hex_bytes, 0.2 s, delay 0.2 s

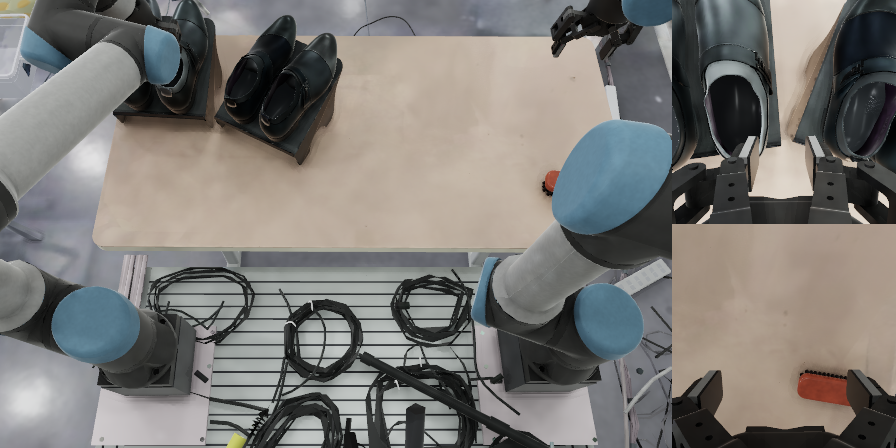R 459 772 702, -6 100 0, 100 6 -1, 85. L -328 795 735, 22 94 26, 97 -17 -17, 34. Camera 1064, 0 91 41, 100 0 0

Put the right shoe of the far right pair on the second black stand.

8008008008008008000007ED9405C889189E7A7000
